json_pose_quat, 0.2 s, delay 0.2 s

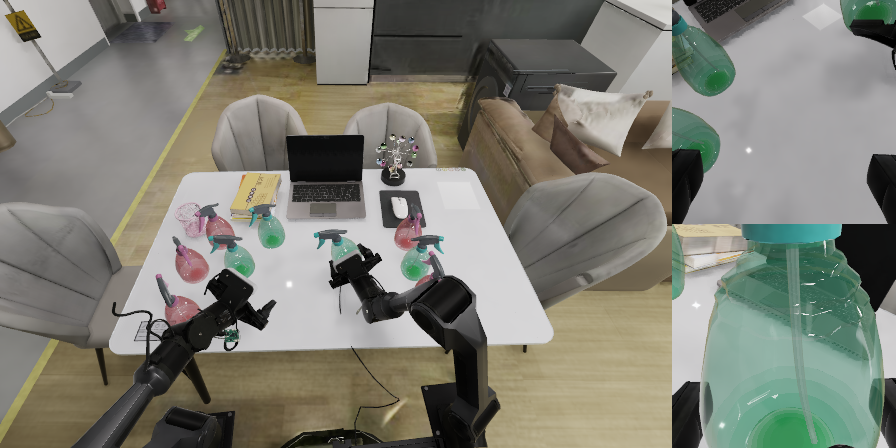R 423 -60 97, 93 28 -25, 35 -88 32, 81. L 269 182 180, 73 -34 -59, -57 -78 -26, 89. Camera -115 0 864, 66 -3 -75, -5 -100 0
{"right": {"position": [0.423, -0.060, 0.097], "rotation": [0.013, 0.751, 0.243, 0.613], "gripper": 0.081}, "left": {"position": [0.269, 0.182, 0.180], "rotation": [0.024, 0.829, -0.329, 0.451], "gripper": 0.089}}

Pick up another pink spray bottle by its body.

{"right": {"position": [0.467, -0.099, 0.105], "rotation": [0.039, 0.776, 0.093, 0.622], "gripper": 0.065}, "left": {"position": [0.267, 0.235, 0.143], "rotation": [-0.003, 0.850, -0.142, 0.508], "gripper": 0.090}}
